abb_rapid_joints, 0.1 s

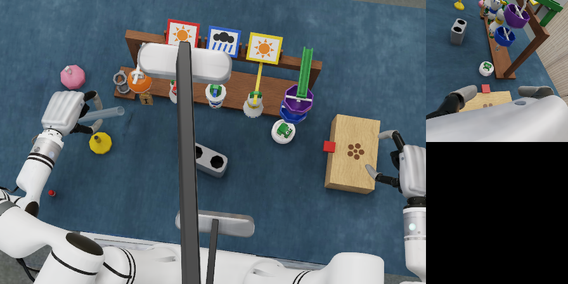R joints -1 -60 5 -111 -89 82 1, 309 -324 238, 44 69 -57, 89 -25 39, 60, tips -4 83 137, -15 134 153, -14 79 81, -30 80 71, -46 83 61. L joints -27 -67 9 -98 71 74 -4, 360 310 145, 21 -70 -68, 98 11 19, 21, tips -1 92 121, 21 113 146, 18 80 81, 34 81 71, 54 79 71. Camera -4 -1 1354, 26 3 -97, 11 -99 0
T_ROB_R: MoveAbsJ [-0.7,-60.3,5.3,-111.5,-89.4,81.9,1.2], vmax, fine, tool0;
T_ROB_R: g_MoveTo 60.3;
T_ROB_R: Set_thumb [-3.5,83.1,137.1];
T_ROB_R: Set_index [-14.5,134.1,153.4];
T_ROB_R: Set_middle [-13.9,79.2,80.9];
T_ROB_R: Set_ring [-30.4,79.8,70.7];
T_ROB_R: Set_little [-45.9,83.0,61.2];
T_ROB_L: MoveAbsJ [-27.1,-66.9,9.1,-98.2,71.0,74.0,-4.5], vmax, fine, tool0;
T_ROB_L: g_MoveTo 20.6;
T_ROB_L: Set_thumb [-0.6,92.1,121.4];
T_ROB_L: Set_index [20.6,113.5,145.6];
T_ROB_L: Set_middle [17.9,79.8,81.5];
T_ROB_L: Set_ring [33.5,80.8,70.6];
T_ROB_L: Set_little [54.4,79.1,70.8];

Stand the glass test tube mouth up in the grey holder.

T_ROB_R: g_MoveTo 58.1;
T_ROB_R: Set_thumb [-3.6,83.0,137.2];
T_ROB_R: Set_index [-14.5,134.3,153.4];
T_ROB_L: MoveAbsJ [-29.4,-67.2,8.1,-96.4,68.4,74.0,-13.7], vmax, fine, tool0;
T_ROB_L: g_MoveTo 0.0;
T_ROB_L: Set_index [20.6,113.4,145.6];
